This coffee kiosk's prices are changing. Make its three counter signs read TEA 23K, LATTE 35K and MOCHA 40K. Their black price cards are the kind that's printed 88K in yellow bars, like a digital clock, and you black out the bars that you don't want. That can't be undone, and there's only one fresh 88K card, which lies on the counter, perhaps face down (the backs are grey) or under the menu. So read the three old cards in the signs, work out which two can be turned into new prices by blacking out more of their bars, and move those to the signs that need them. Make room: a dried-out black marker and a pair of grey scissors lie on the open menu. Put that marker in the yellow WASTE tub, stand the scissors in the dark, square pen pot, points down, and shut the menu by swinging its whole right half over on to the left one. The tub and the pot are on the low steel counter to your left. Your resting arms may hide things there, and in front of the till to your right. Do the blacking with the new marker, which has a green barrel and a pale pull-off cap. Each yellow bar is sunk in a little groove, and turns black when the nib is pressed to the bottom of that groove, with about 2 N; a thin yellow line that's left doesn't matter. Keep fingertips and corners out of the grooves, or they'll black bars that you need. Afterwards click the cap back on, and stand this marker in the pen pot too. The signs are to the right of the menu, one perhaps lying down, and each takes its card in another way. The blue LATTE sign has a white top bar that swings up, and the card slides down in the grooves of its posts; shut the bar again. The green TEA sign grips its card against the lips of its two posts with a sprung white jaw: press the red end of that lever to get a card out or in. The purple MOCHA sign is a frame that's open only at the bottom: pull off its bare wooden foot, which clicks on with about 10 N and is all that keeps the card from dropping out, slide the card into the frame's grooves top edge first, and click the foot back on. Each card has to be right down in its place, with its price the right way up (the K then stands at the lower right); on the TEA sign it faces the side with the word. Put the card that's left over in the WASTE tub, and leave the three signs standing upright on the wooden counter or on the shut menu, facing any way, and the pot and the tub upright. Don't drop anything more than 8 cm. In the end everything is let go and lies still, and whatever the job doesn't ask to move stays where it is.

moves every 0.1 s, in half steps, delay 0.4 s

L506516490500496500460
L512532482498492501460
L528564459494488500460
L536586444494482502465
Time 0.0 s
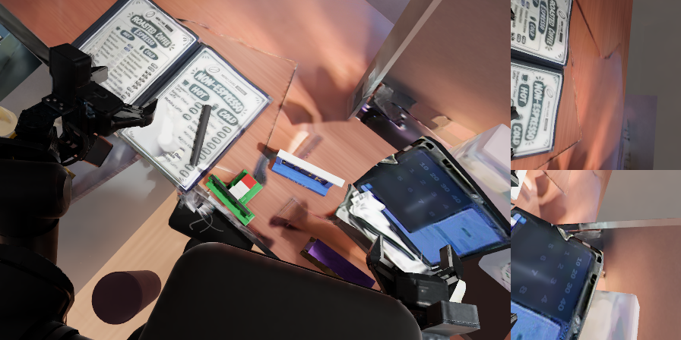C579 R567662256512528595599500487107e542617125 L445660322544557569584500446107e411653212

L547606429492480500478e535468393
L548612425491480498488e525460402
L543616424489480499500
L545616423487478499500
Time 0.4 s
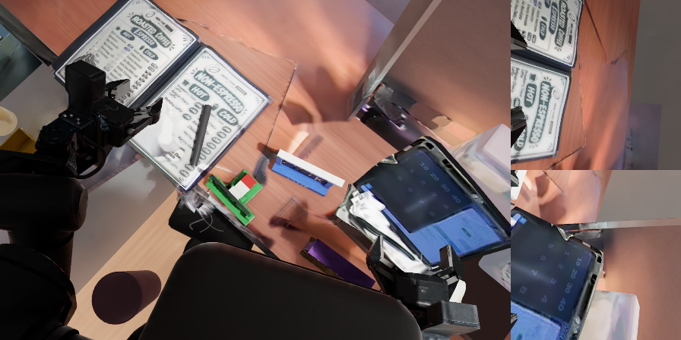C579 R567662256512528595599500487107e542617125 L447668318537558573589502454063e416652203

L545604429490480501500e512472455
L541592437492484500500e496478472
L529566455494492500500
L520546467494494500500
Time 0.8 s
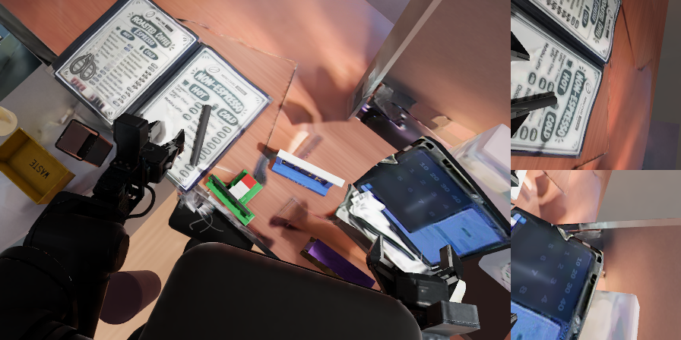C579 R567662256512528595599500487107e542617125 L455688306524561576595501469047e423646185

L506520486e488498501
L504508493e483498505
hold
hold
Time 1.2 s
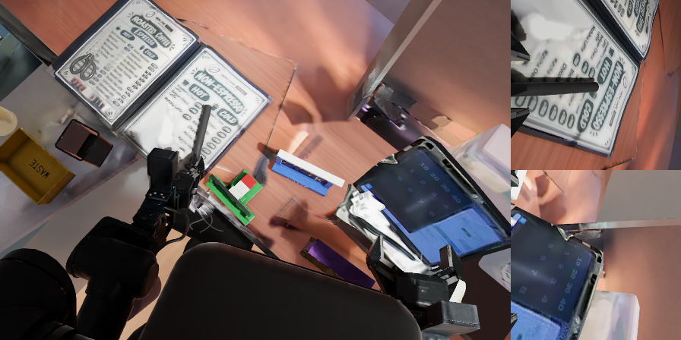C579 R567662256512528595599500487107e542617125 L461703296516564575598500479047e424642180

hold
hold
L506504521
L512508542
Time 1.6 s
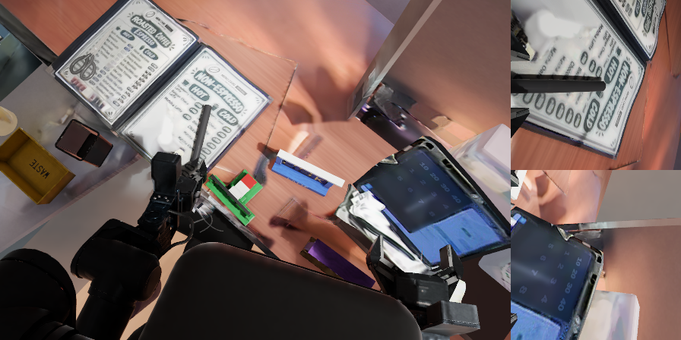C579 R567662256512528595599500487107e542617125 L462705295515565575598500480047e423642181

L515512560e487540564
L514516567e479540574
L512520557
L511522547
L506516523502500499460e488510530
L502506508500500500460e484502517
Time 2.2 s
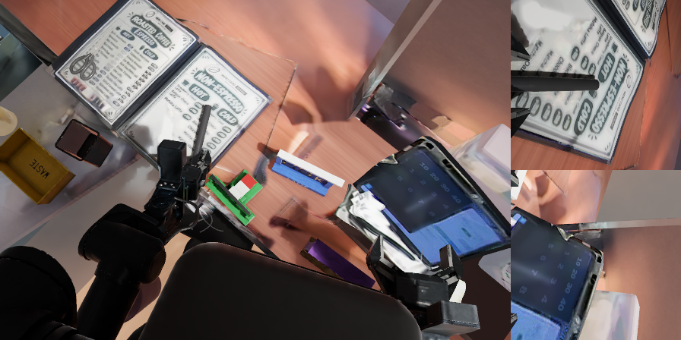C579 R567662256512528595599500487107e542617125 L464708302515565574598499481047e423647188

L501508496498502501464
L506510492498502499482
L504510493496502499482
L504510491496502501482
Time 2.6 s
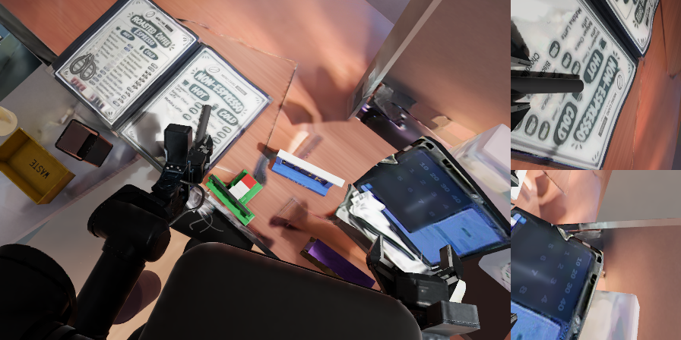C579 R567662256512528595599500487107e542617125 L465710311514563576598500481027e421651197

L502510491
L502510491
L502510491
L502510491
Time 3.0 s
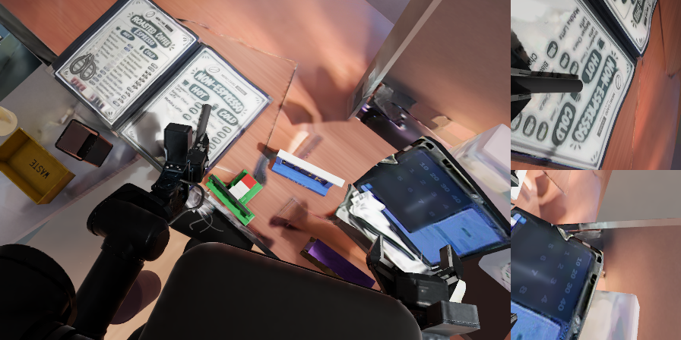C579 R567662256512528595599500487107e542617125 L465710311515563576598500481018e420651197

L502510491
L502510491
L502510491
L502510491
L502510491
L502510491
L502510491
L502510491
L502510491
L502490491
L502472491
L474444495500492500490e469486494
L446422498504484499490e461480488
L407434493504474501490
L384450484502466501490
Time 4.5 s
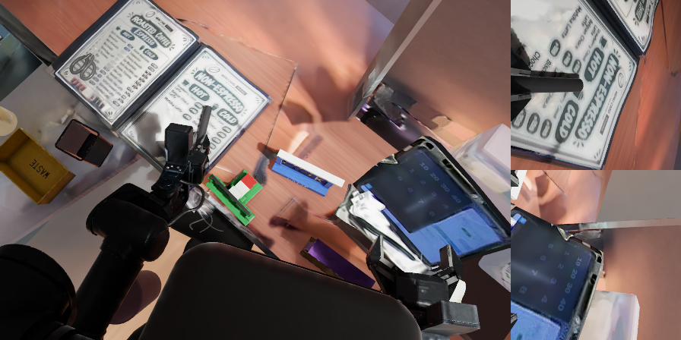C579 R567662256512528595599500487107e542617125 L466709309515565575598500480018e420651197

L368468480501460502490e485466452
L364476482502460501490e481466460
L366486481503462503490
L370492480501462502490
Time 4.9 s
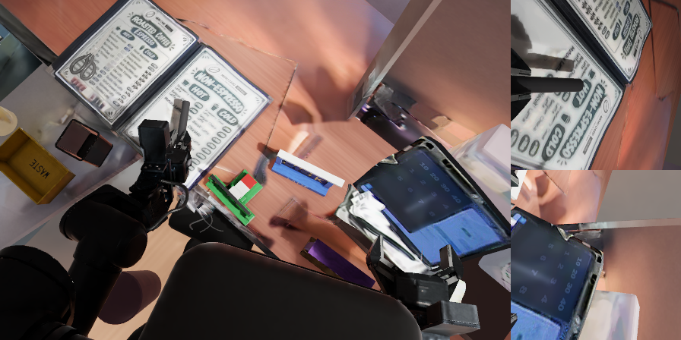C579 R567662256512528595599500487107e542617125 L454697308505564576600500494018e415647192

L392494484500468500490e489480482
L408496488502472501490e473480491
L407502486501474504490
L400506482501470502490
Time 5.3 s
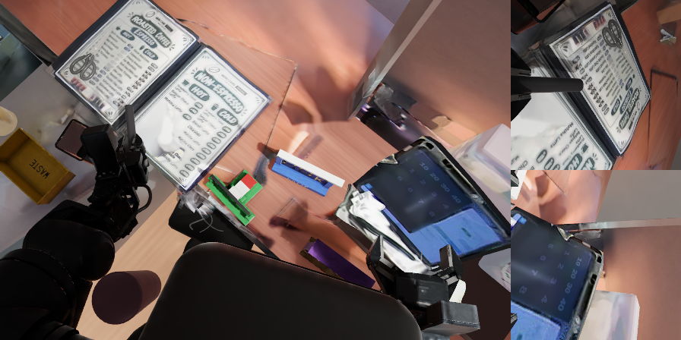C579 R567662256512528595599500487107e542617125 L428694303484564575598500521018e414641184

L381508481502464501490
L370514480502460501490e482494503
L366522481501460502490e473496514
L370530480499464504490
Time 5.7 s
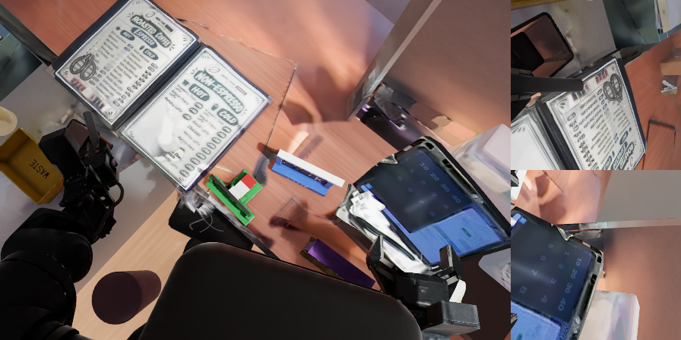C579 R567662256512528595599500487107e542617125 L409695300469564570592500540018e412638181

L386534484501466502490
L399536487502468501490e482510526
L427524491502478501490e470500521
L453516496501488502490
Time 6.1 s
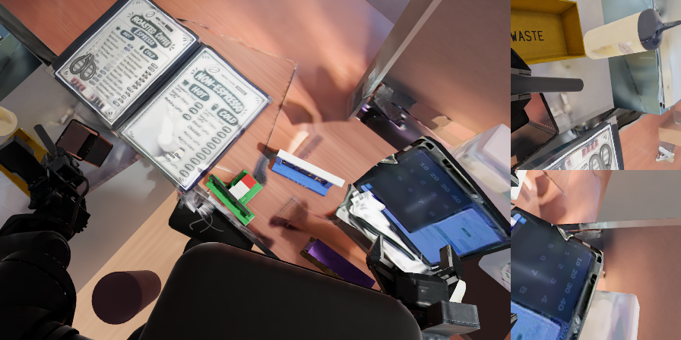C579 R567662256512528595599500487107e542617125 L384699296452564560578500563018e411638182

L479506500
L492498502e488496503
L497494503e488494501
hold
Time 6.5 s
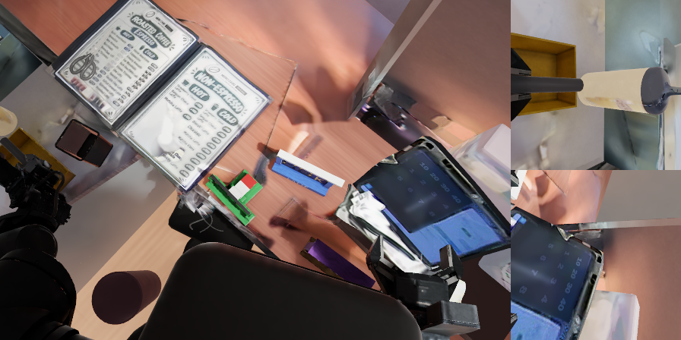C579 R567662256512528595599500487107e542617125 L367706293441564550565501576018e409640186

hold
hold
hold
hold
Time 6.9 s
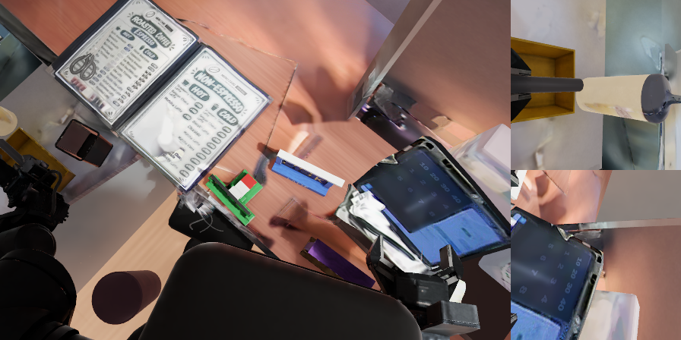C579 R567662256512528595599500487107e542617125 L365706293440563549563500577018e407640187

hold
L498516499
L495532497
L498558494e486502516
L499572496e484506523
L501562496
L504544499
L503520503500500500516
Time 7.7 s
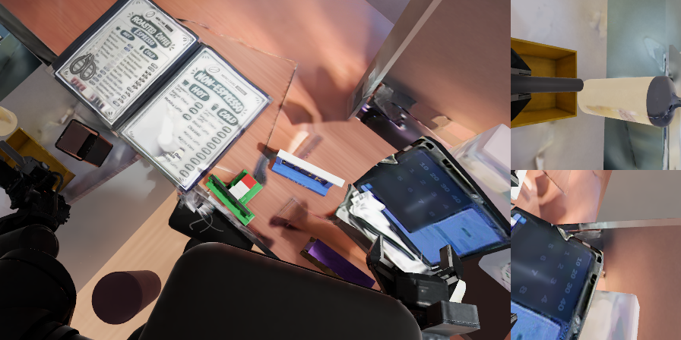C579 R567662256512528595599500487107e542617125 L364710292439563549563500578018e407641188

L504508501499500498516e489496505
L502502501501500498514e488494501
L499502498500502500505
L501504498
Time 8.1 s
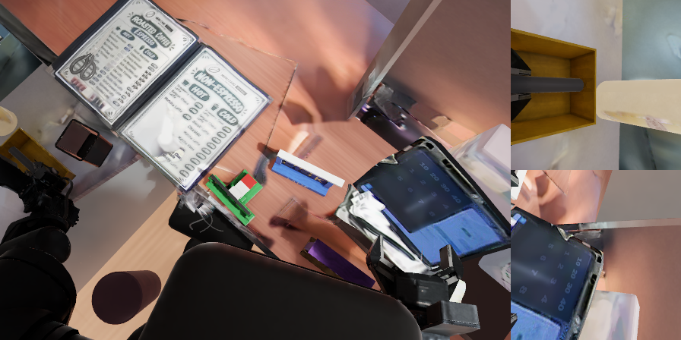C579 R567662256512528595599500487107e542617125 L363720292440563549563501578018e406642191

hold
hold
hold
hold
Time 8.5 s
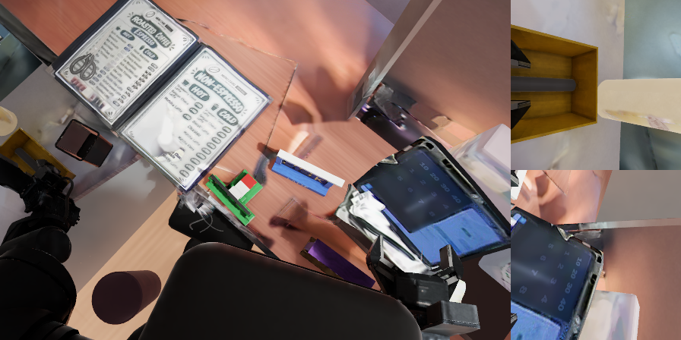C579 R567662256512528595599500487107e542617125 L364721292440563549563500578032e405641192

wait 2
L500480500
L500460500
L496428507502498499500
L495412512501494498500e461464488
L484414548505480488540e466492528
L476430577506466478540
L479444605510456470540
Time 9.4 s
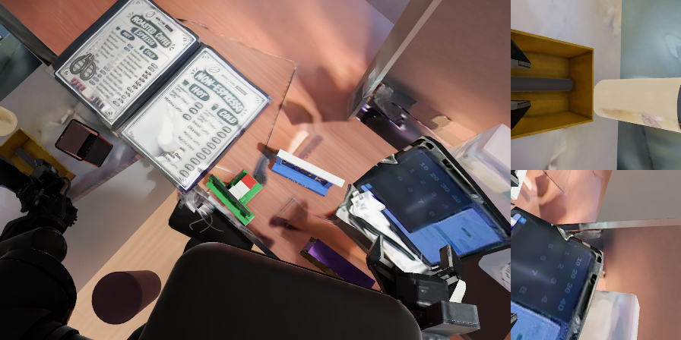C579 R567662256512528595599500487107e542617125 L364716292441564549563500578032e403640191

L485460610512450468522
L506474604511448466511
L521480598511448466500
L535488590512452468500
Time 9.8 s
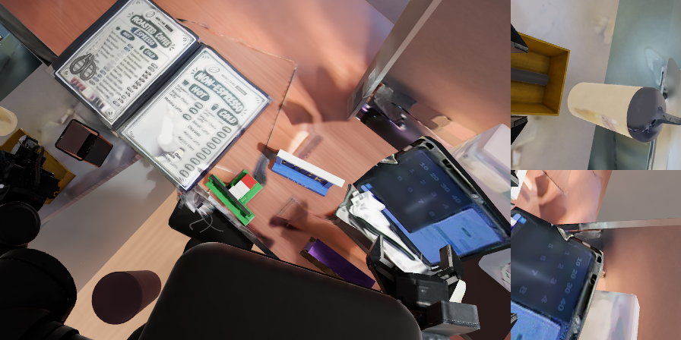C579 R567662256512528595599500487107e542617125 L361703300441571537546492588067e399640198

L543494581510454468500
L545498566508462471500
L541496557508468475500
L542500555507462473500
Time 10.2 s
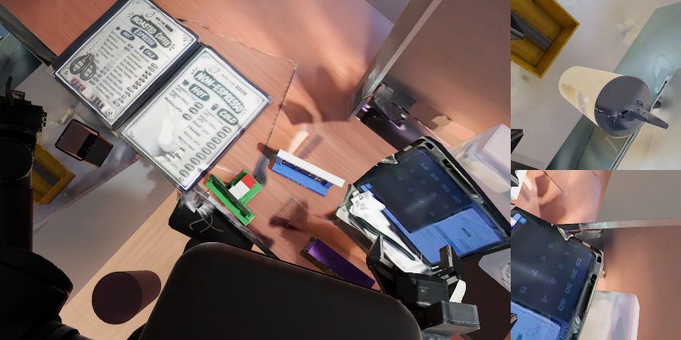C579 R567662256512528595599500487107e542617125 L362699318448583520508481598083e405650221

L548500561506458469500
L557498571507454465500
L561496577511448464500
L577500584512446455500e578442626
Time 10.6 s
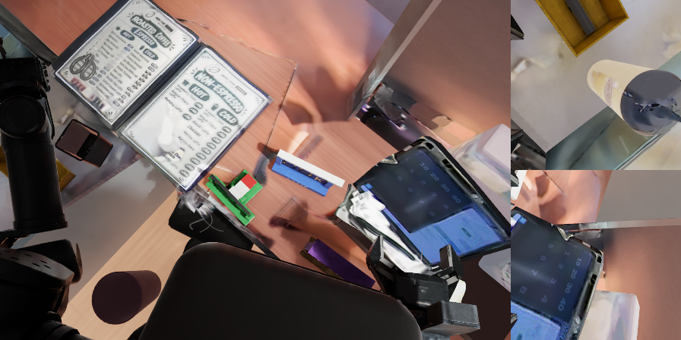C579 R567662256512528595599500487107e542617125 L369699329460591511476478595083e415653241

L564496582510448460500
L556494574509452464500
L550494567508456469500
L536494548506470478500
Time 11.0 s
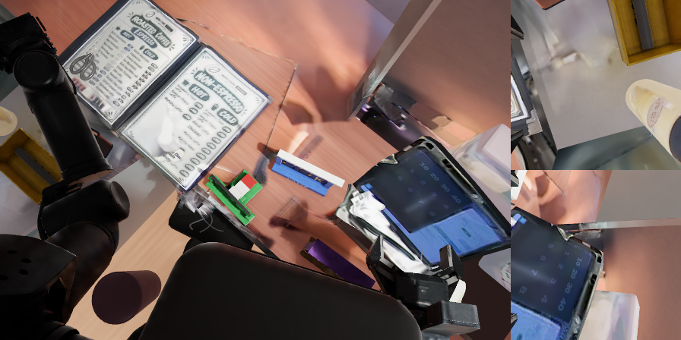C579 R567662256512528595599500487107e542617125 L380700342479598504441484579083e432649264

L526494534504482484500
L511496516502492491500
L504496507
hold
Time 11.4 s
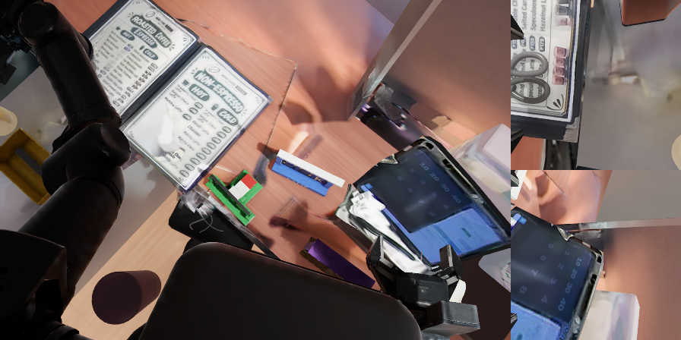C579 R567662256512528595599500487107e542617125 L390700355499600506417496555083e436636281

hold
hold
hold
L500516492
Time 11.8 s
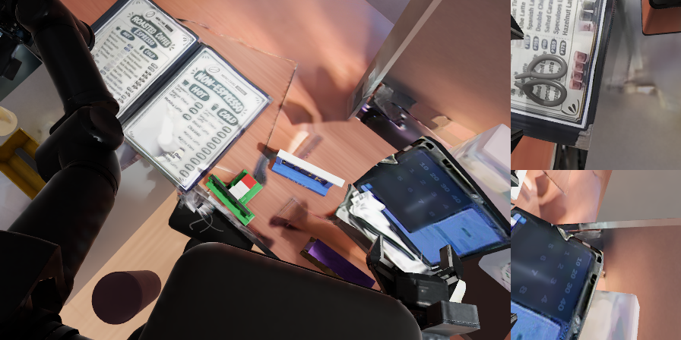C579 R567662256512528595599500487107e542617125 L392700358504600507414500551083e435632285

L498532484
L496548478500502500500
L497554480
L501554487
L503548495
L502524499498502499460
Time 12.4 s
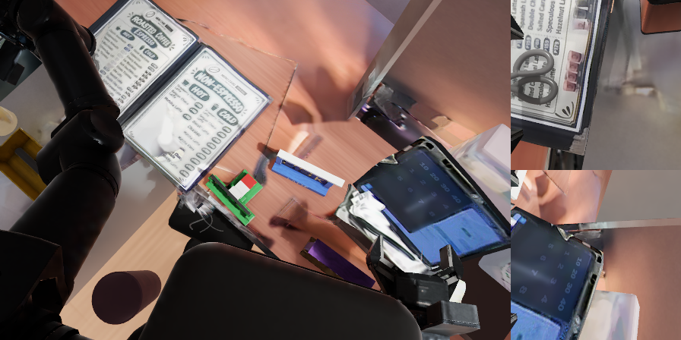C579 R567662256512528595599500487107e542617125 L391703356505600508414500551083e434633284

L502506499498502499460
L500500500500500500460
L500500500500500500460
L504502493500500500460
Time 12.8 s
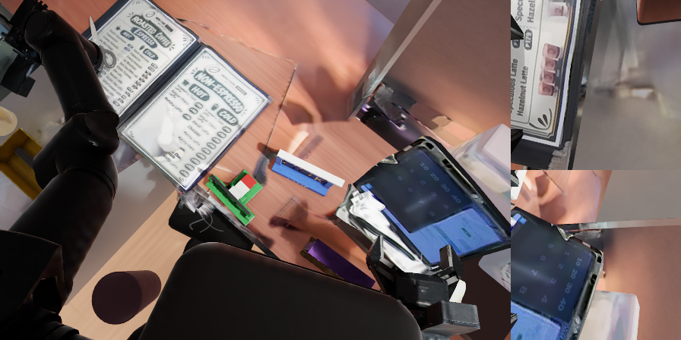C579 R567662256512528595599500487107e542617125 L391713355505600508414500552080e433634283

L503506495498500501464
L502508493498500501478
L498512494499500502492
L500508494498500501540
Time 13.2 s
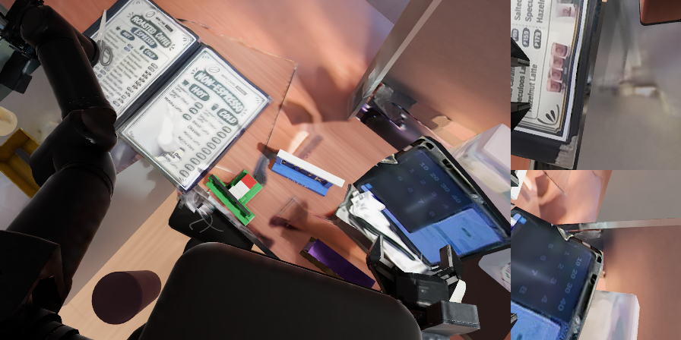C579 R567662256512528595599500487107e542617125 L391710356506599509414500552029e432633284

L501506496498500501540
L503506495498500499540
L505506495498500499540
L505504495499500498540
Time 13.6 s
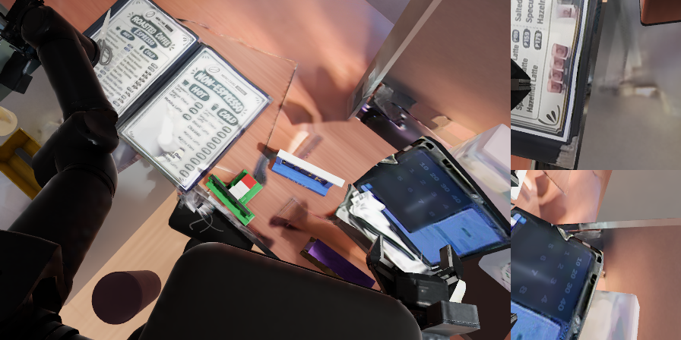C579 R567662256512528595599500487107e542617125 L391710356505599509414500552004e433633283

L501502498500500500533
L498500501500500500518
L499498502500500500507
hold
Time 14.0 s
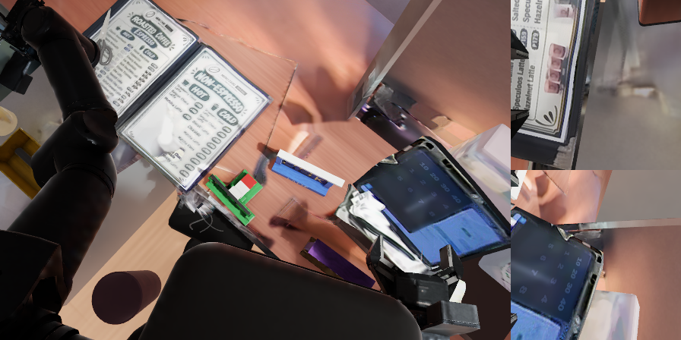C579 R567662256512528595599500487107e542617125 L391711355505600508414501552058e432633283

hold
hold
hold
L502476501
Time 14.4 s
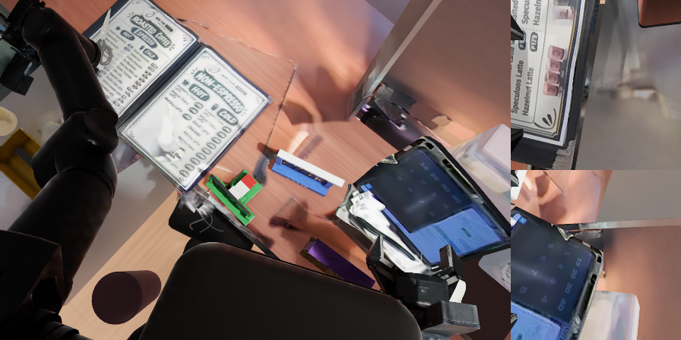C579 R567662256512528595599500487107e542617125 L391711355506600508414501552083e433634283

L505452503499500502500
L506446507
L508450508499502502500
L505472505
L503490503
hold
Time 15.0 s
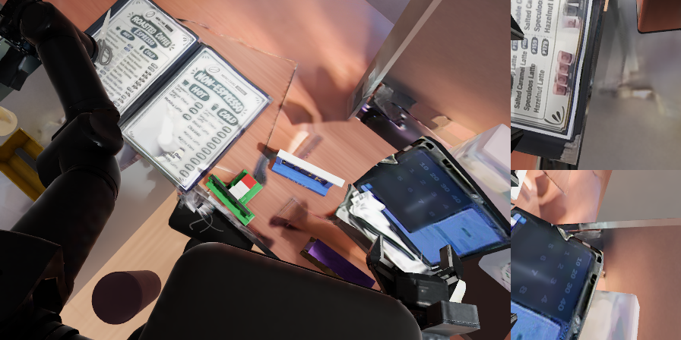C579 R567662256512528595599500487107e542617125 L392705355505600507414501551083e434634283

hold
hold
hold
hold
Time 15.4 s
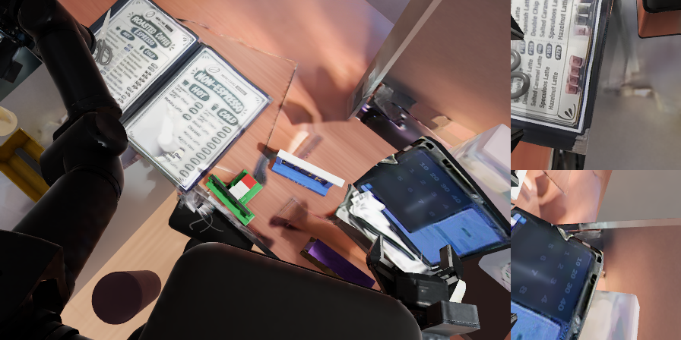C579 R567662256512528595599500487107e542617125 L392700356504600507415500552083e436633284

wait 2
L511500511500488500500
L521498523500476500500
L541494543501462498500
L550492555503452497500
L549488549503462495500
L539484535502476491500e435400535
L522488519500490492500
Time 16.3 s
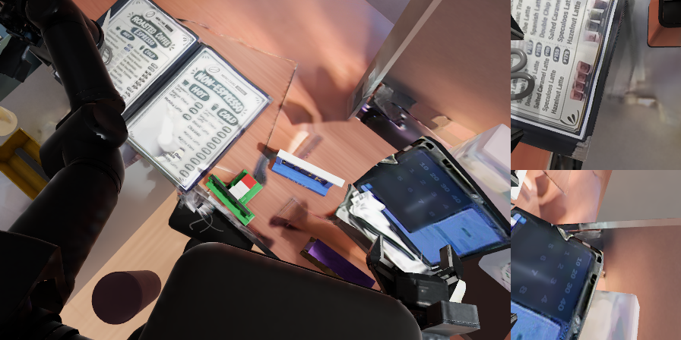C579 R567662256512528595599500487107e542617125 L395701358502600507409499540083e436628287

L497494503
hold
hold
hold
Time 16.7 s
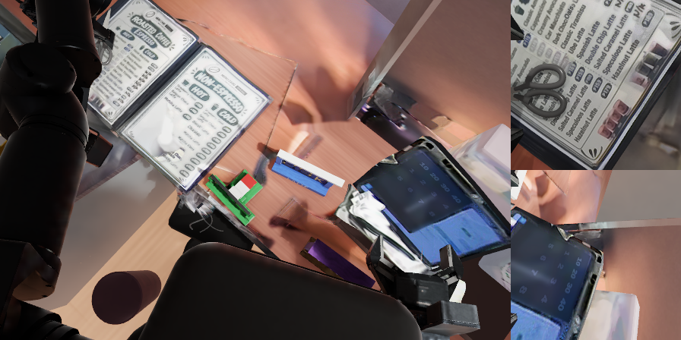C579 R567662256512528595599500487107e542617125 L403700366503599511402501517083e427610296

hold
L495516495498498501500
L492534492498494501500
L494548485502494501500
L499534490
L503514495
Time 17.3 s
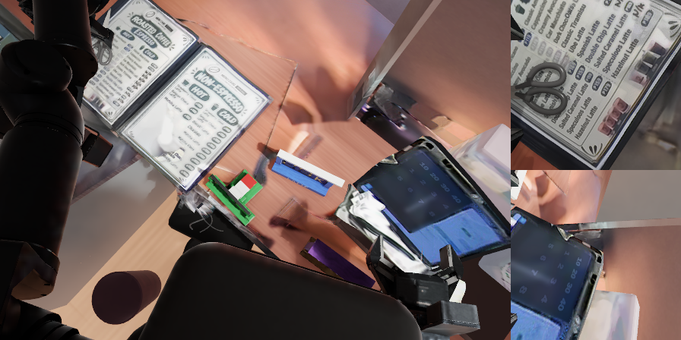C579 R567662256512528595599500487107e542617125 L402700366502599510401500517083e427609297

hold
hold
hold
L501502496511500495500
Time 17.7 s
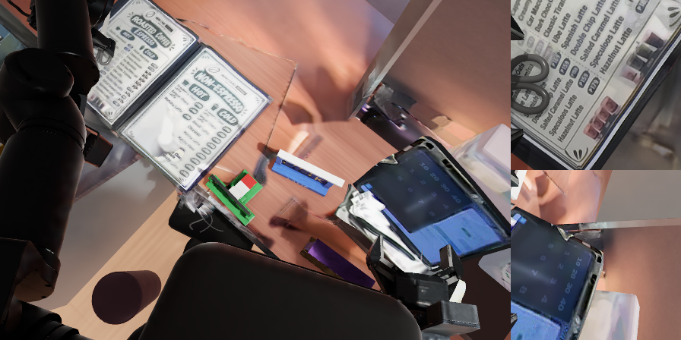C579 R567662256512528595599500487107e542617125 L400706364500599511401499514083e427613295

L501504487521500492500
L497526480516502500500e572606447
L493540483509500504500e519550470
L496526493502500501460
L498508499498500501460
L498500501498500501460
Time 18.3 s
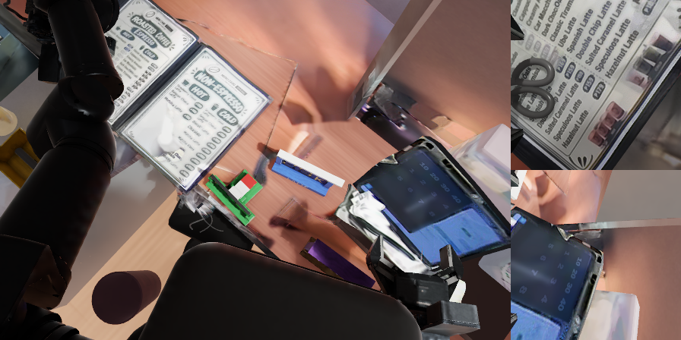C579 R567662256512528595599500487107e542617125 L401706364505598519401502514083e435623291

L500500500500500500460
L501502498500500500460
L503504495499500498460
L502508491498500499460
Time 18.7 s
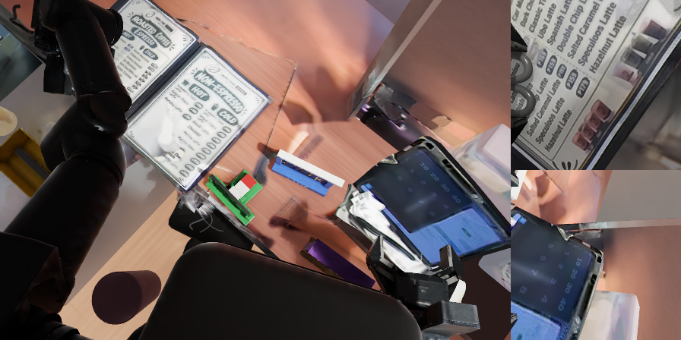C579 R567662256512528595599500487107e542617125 L401710363503598521401500514063e438628288

L499510488496500501462
L500500500500500500477
L500500500500500500491
hold
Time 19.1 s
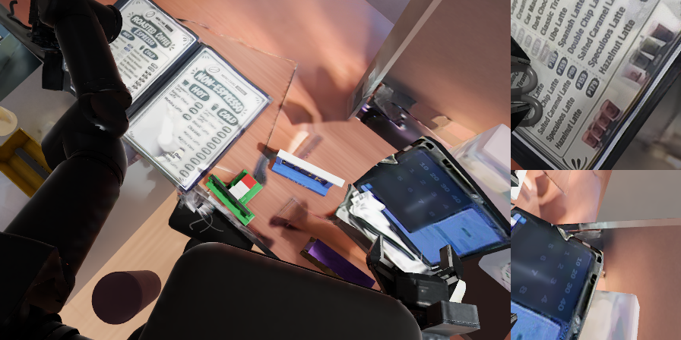C579 R567662256512528595599500487107e542617125 L401708364504597522401501514031e438628288

hold
hold
L496490499500500500540
L494480500500500500540
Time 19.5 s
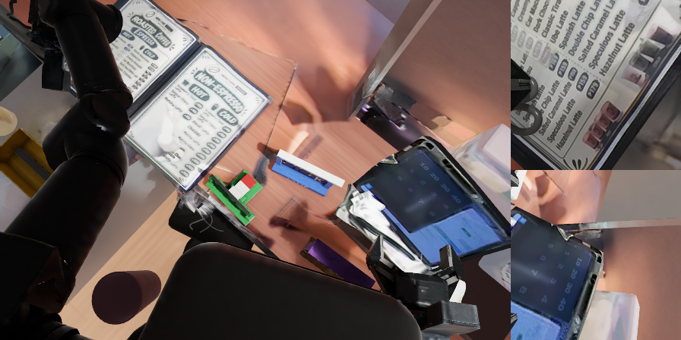C579 R567662256512528595599500487107e542617125 L401708364504597522401501514000e439628288

L484478502501500502540
L478482502501500502540
L482488501500500500540
L490494503500500500533
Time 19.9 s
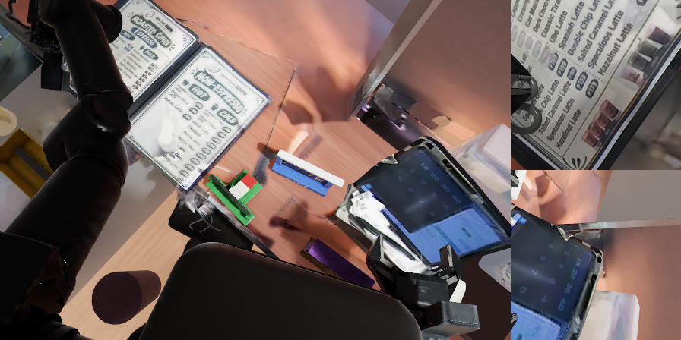C579 R567662256512528595599500487107e542617125 L401707364504597522401501515017e439628288

L499498502500500500518
L501496504500500500507
L501496504
L499496502
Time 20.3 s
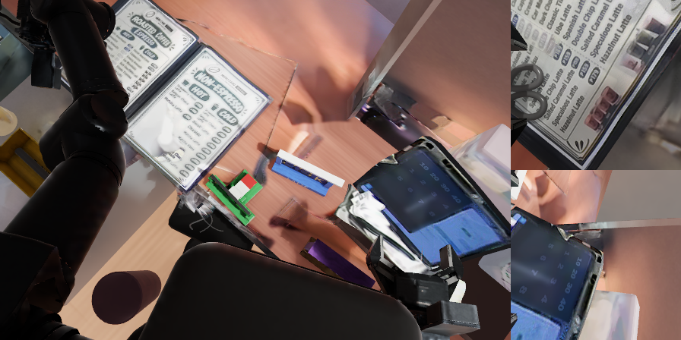C579 R567662256512528595599500487107e542617125 L398704364503598522401500514071e438628288

hold
hold
hold
hold
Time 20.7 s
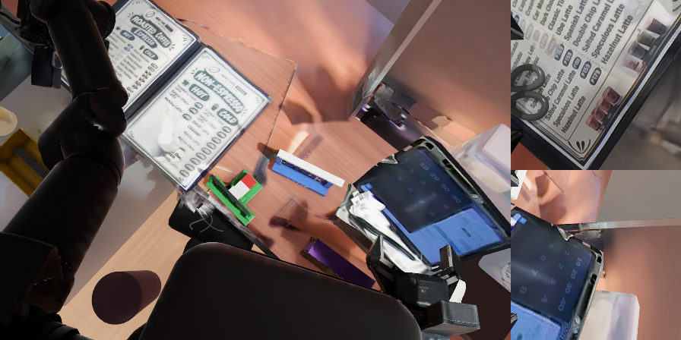C579 R567662256512528595599500487107e542617125 L398704364503598522401500515083e437627288

L497506503506492498493
L493512506510486497493
L493518506511482495494
L493518506511482495500
L495516505507488496500
L500516506505494496500
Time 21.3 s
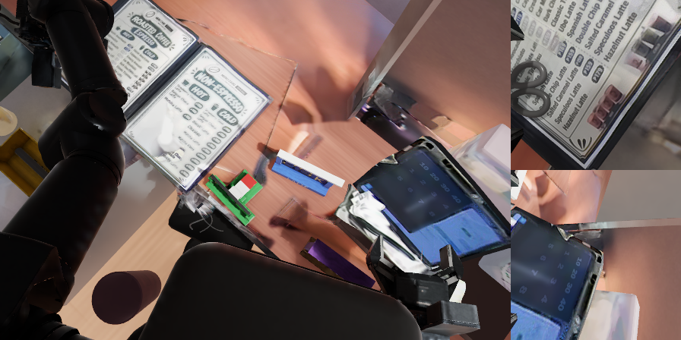C579 R567662256512528595599500487107e542617125 L397704365503597524401500511080e437627288

L502516508
L502518506
L502516506
L502514506
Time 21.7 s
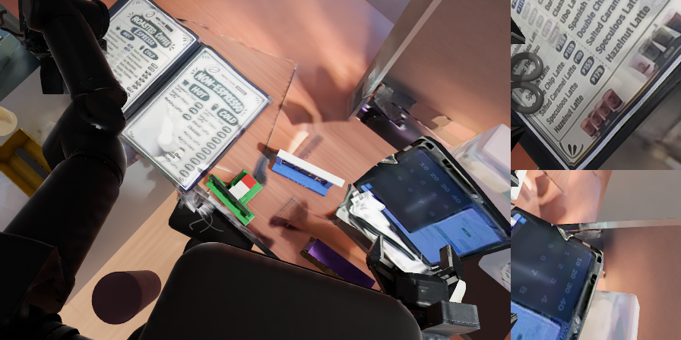C579 R567662256512528595599500487107e542617125 L396708366502595531400502501077e437628288

L503508503
hold
hold
hold
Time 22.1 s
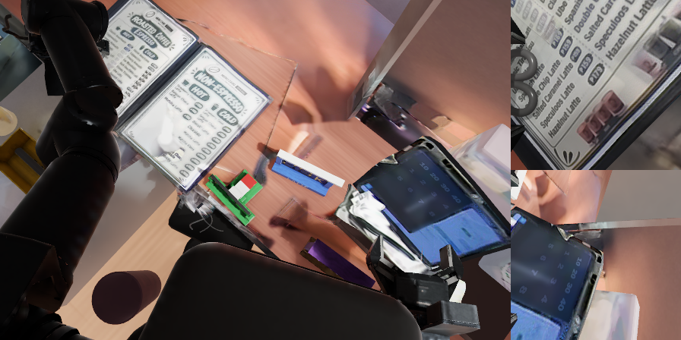C579 R567662256512528595599500487107e542617125 L396711367502595531400502501077e435627289

L502502499500500500488
L502500499500500500488
L500500500500500500491
hold
